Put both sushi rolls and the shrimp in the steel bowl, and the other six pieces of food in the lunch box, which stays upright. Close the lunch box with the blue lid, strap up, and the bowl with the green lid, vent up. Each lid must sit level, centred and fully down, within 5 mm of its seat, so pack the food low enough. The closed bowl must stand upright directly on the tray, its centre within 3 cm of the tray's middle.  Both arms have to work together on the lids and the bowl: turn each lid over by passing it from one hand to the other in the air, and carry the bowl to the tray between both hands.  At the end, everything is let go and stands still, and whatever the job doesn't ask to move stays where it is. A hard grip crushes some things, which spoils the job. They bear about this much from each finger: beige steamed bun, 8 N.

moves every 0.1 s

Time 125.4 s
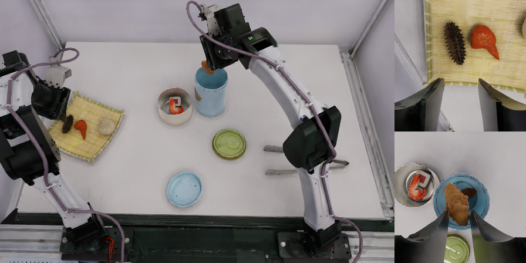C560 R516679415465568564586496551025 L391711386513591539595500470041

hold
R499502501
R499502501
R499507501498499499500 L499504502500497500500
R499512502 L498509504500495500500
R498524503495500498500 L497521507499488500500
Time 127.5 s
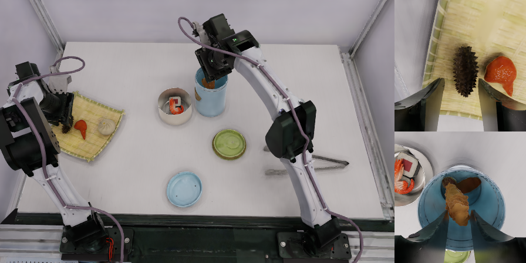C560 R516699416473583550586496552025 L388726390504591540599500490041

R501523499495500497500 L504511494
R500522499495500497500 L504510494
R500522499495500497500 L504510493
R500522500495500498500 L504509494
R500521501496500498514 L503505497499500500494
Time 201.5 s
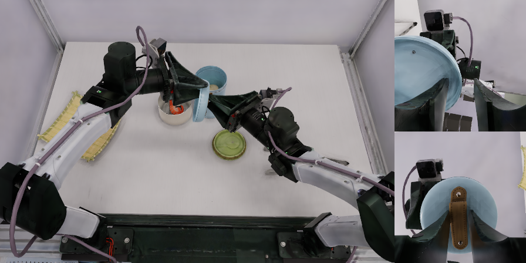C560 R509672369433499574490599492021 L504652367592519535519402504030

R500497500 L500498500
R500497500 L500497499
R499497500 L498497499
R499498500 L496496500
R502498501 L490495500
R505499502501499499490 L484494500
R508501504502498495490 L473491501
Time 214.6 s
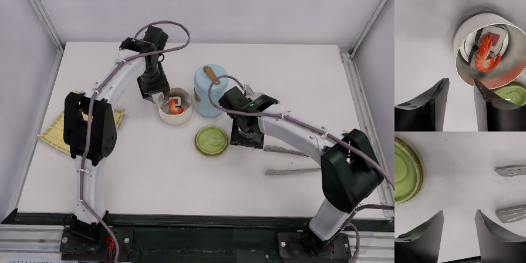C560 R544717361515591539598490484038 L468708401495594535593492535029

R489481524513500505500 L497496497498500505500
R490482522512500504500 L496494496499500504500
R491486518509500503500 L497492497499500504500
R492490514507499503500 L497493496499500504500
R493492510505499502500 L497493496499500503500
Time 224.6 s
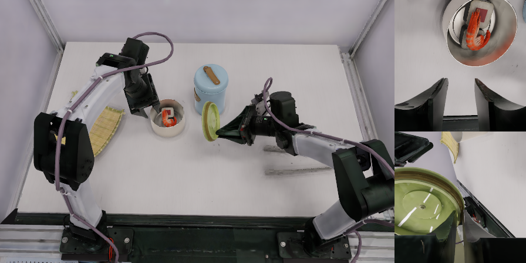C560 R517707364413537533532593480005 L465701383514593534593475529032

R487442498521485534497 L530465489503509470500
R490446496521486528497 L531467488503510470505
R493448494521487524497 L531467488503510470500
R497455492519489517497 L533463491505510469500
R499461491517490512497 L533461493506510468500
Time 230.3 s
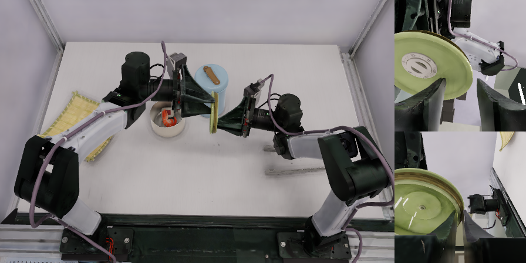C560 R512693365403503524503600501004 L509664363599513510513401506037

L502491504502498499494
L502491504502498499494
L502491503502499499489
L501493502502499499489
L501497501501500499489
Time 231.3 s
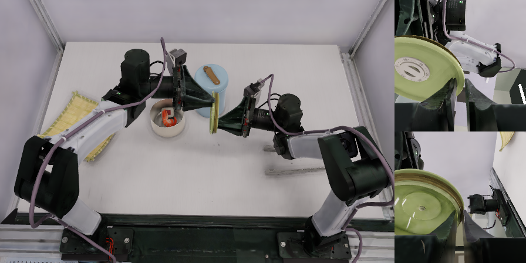C560 R512692365403503524503600501004 L510662364599512512512401504009

L500501499500500500495
L500501499500500500495
L500501499500500500495
L500501499500500500504
hold
hold
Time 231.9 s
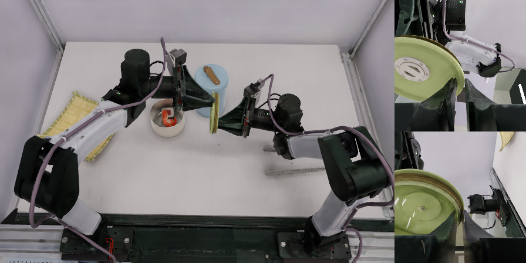C560 R512692365403503524503600501004 L510662364599512512512401504008

hold
R500500500500500500514
R500500500500500500512
R500500500500500500511
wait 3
R503500500
R506501500
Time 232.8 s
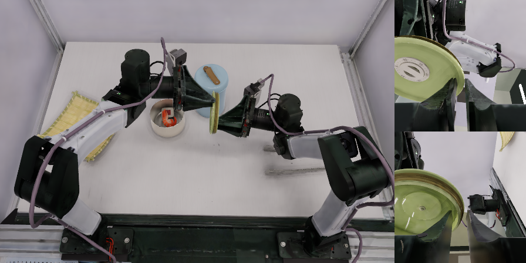C560 R512692365403503524503600501016 L510662364599512512512401504008

R513501499 L496501500
R521502499501500499500 L493501500501501501500
R524505497504500497507 L488504502504504503500
R522508493508500495507 L483507502507507505500
R513514489512500491516 L480512502511511508500
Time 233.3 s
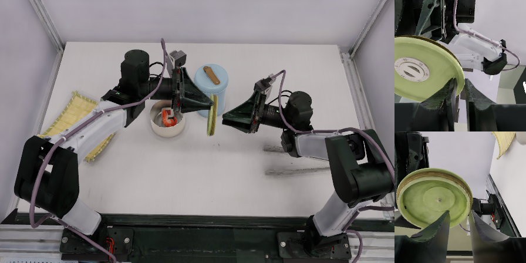C560 R519690368404502528504600508022 L509664364599514510513401502008

R505521488514501488511 L479513504515514510500
R500525489516502486519 L480517504517517511500
R499528492517504485512 L480522501517520512500
R498530494517506484519 L478526497516521513500
R497531495517507484511 L477527494515521513500
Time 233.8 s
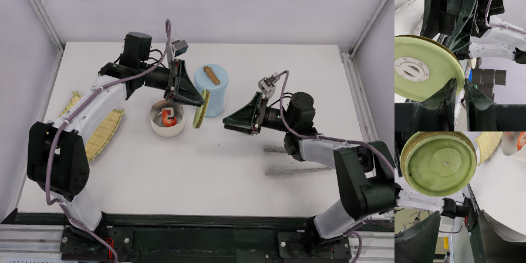C560 R520692367406506533518592535050 L503669370596528498527407474008

R497531496518507483518 L475526490515521513500
R498531497518507483512 L474525488514521513500
R499531498519508483519 L473523490514520513500
R499531497519508483512 L473523491515520513500
R499530497519508483511 L472523492515519513500
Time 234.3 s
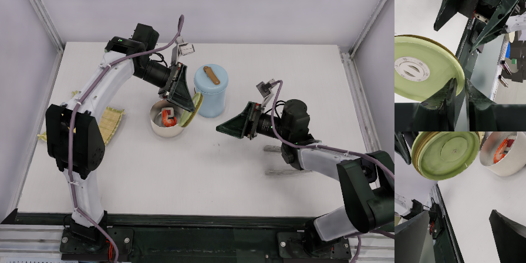C560 R519697368410511543536575555076 L498678371588545485531421447008

R500529498520508483500 L472522493514519513500
R501528499521508484500 L473520494514519514500
R501527499521508484500 L473519496514519514500
R501524500522508484500 L474520495513519515500
R501520501524508484500 L474520494512519516500
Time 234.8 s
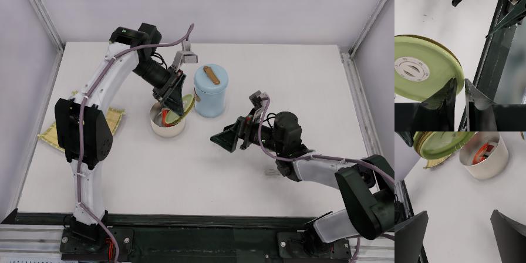C560 R518703367416515552552551569079 L490685373575563481530441425008

R501518502525508485500 L474520495511519517500
R502517502525508485500 L476520496511519517500
R502517503525508485500 L476520496511520517500
R502519503525509485500 L476520495510520518500
R503522503522509485500 L475519496510520518500
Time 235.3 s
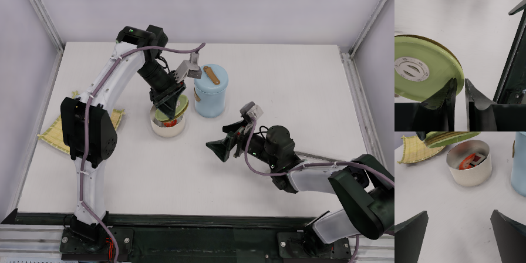C560 R517704367421510560560523576079 L485692375559578481523461411008

R504522503521509485500 L475520497510519518500
R505516504517508488500 L475521497510519519500
R506512503514506491500 L473523496509519519500
R506510502508505494500 L474520497510518518500
R506510500504503496500 L476514499511517516500
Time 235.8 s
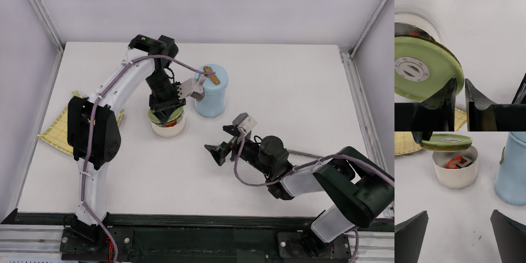C560 R517706368426506567567499574079 L479703375534592482508478403008

R505511498501502497500 L479506500511515512500
R504512496499501497500 L482499500510513510500
R504515495498501497500 L485495500509511508500
R503514495497500497500 L486495498507509507500
R502510497 L486497497506509507500
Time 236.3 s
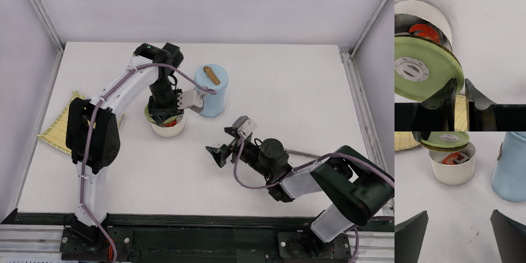C560 R518708368427507568568496573079 L475707377521597490497491400008

R501503499 L488496495503507505500
L489495495503507505500
L489494495503507505500
L490493493502505504500
L491491492501504503500
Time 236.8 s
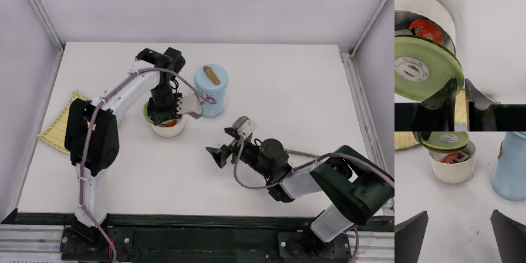C560 R518708368427507568568496573079 L473709378516599494492495400008

L493490493500503501500
L493489492
L493490491
L493490490498502501500
L493491491
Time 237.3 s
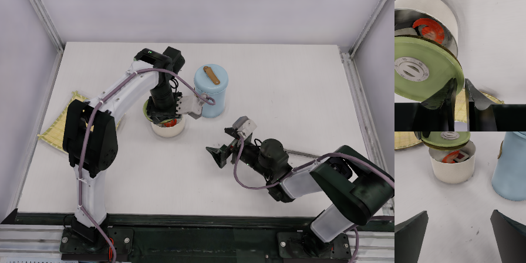C560 R518708368427507568568496573079 L473707378516599496490498401008

L494494492
L495498493497500502500
L497501495497500502500
L498501498
hold
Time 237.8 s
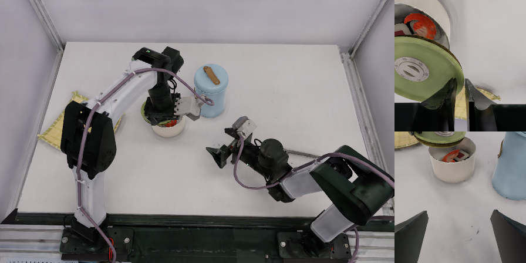C560 R518708368427508568568497573079 L472706376514599494489495401008

L500501502
L502501503
L502501503
L502501503
L502501503
L502501503
L501502503
L501502502
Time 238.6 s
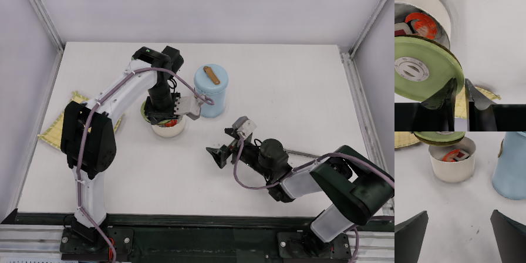C560 R518709368427508568568497573079 L472705376514599494489496401008

L500503501
L501503501
L500502501
hold
hold
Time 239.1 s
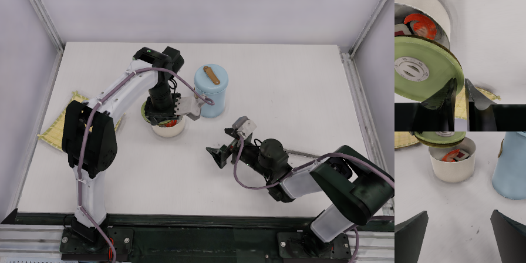C560 R518709368427508568568497573079 L472706376514599493489495401008

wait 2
L504502500499499499500
L507504500
L511509499497499500500
L514512499495499500500
L513510497495499500500
L510510498496499499500
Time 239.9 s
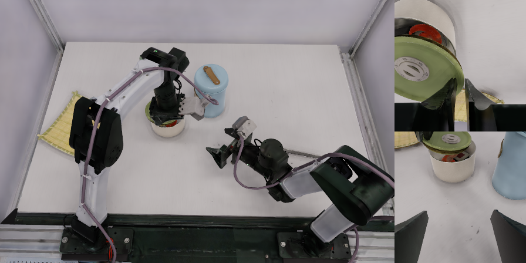C560 R518708368427508568568497573079 L475709378513599491488493401008

L506509496497498499500
L505506496498498498500
L505506499498498498500
L505508501497499498500
L505507500497499498500
L505506503498499498500
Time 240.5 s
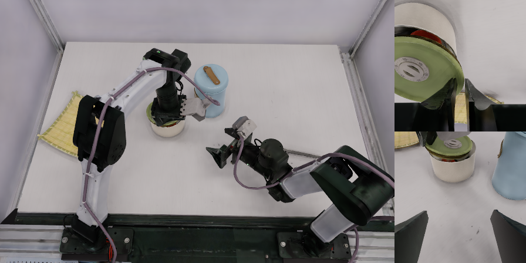C560 R518708368427508568568497573079 L475711379512599490489491401008

L505504504
L505503504
L505503503
L504502501
L503501500
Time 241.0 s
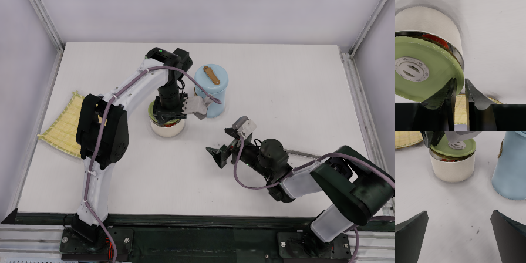C560 R518708368427508568568497573079 L477712381512599490489492401008

L503500499
L502501498
L502501498
L502501498
L502501498
hold
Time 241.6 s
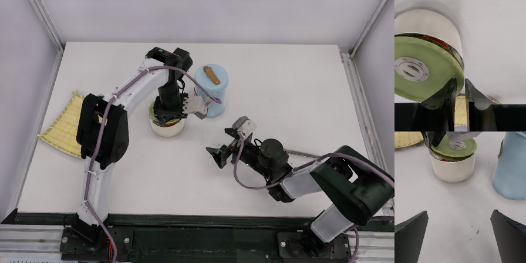C560 R518708368427508568568497573079 L477712381513599490489491401008

hold
hold
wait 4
L500502500501500500500
L500504500
L500506500503500500500
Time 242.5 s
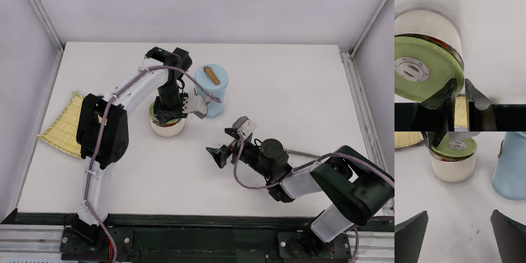C560 R518708368427508568568497573079 L477712381515598490489491401008

L499507499504500500500
L499508498505500500500
L499504498507500500500
L499501500509500500500
L498500501509499500500
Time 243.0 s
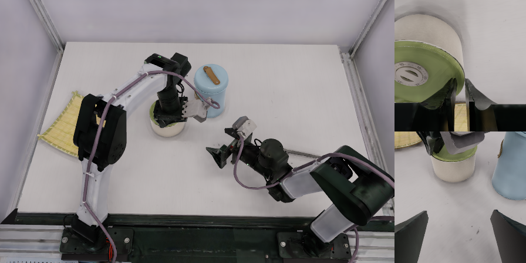C560 R518708368427508568568497573079 L477717380516598492489494401009

L498500501509499500500
L497501501509499501500
L498503501510499502500
L498503501509499502500
L498504501508499503500
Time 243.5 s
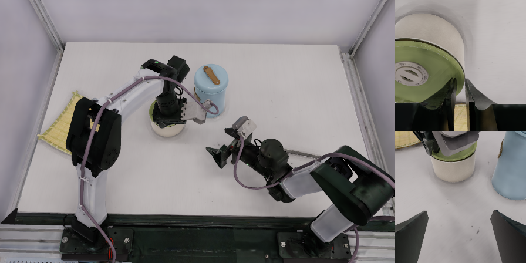C560 R518708368427508568568497573079 L477716380518598500489502401009

L498504501506499502500
L498504501504499503500
L498504501504500503500
L498504501503500503500
L498504501503500503500
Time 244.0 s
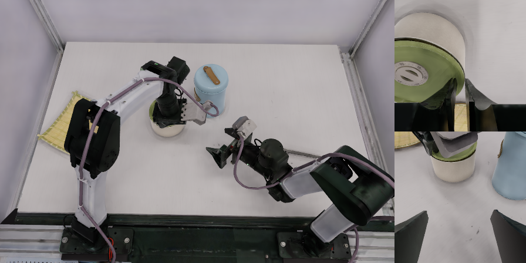C560 R518708368427508568568497573079 L477716380518598501489503401009

L498504501503500502500
L498504501502499502500
L498504501
L498504501
L498504501
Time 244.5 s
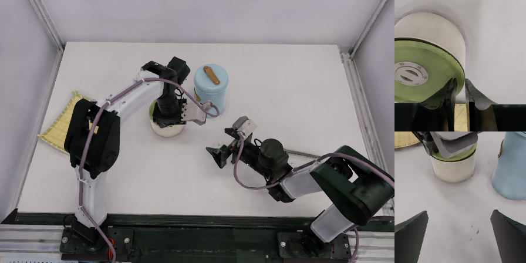C560 R518708368427508568568497573079 L477716380518598502490504401008

L498504501502500502522
L498504501502500502522
L497504500502500502519
L497505494
L496505492
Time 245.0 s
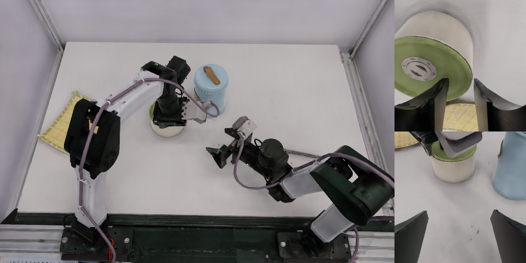C560 R518708368427508568568497573079 L477717382517598505490507401030

L497504492
L498502494
L498499494
L498497494
L497488495498500500500
L497479495
L494472500498500495511
L492465505498500490511
